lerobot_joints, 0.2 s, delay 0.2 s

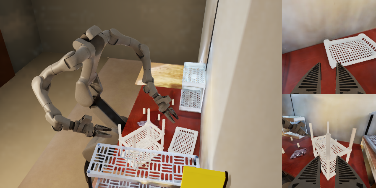R joints -131 -14 46 -115 27 5 59, 275 -386 248, 80 45 -40, 49 -87 1, 50. L joints 13 41 104 -94 -88 -2 42, 624 76 94, 73 -17 -66, -25 -97 -2, 47. Camera 886 -1467 1398, -28 78 -56, 94 34 0
{"right_j1.pos": -131.4, "right_j2.pos": -14.2, "right_j3.pos": 45.8, "right_j4.pos": -114.8, "right_j5.pos": 27.2, "right_j6.pos": 5.4, "right_j7.pos": 58.6, "right_grip.pos": 41, "left_j1.pos": 13.5, "left_j2.pos": 41.5, "left_j3.pos": 104.2, "left_j4.pos": -93.8, "left_j5.pos": -88.2, "left_j6.pos": -2.0, "left_j7.pos": 41.9, "left_grip.pos": 40}

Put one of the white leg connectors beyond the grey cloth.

{"right_j1.pos": -132.8, "right_j2.pos": -15.2, "right_j3.pos": 45.3, "right_j4.pos": -114.4, "right_j5.pos": 28.5, "right_j6.pos": 6.5, "right_j7.pos": 57.7, "right_grip.pos": 42, "left_j1.pos": 10.8, "left_j2.pos": 54.0, "left_j3.pos": 107.3, "left_j4.pos": -104.1, "left_j5.pos": -81.5, "left_j6.pos": 3.3, "left_j7.pos": 32.0, "left_grip.pos": 39}
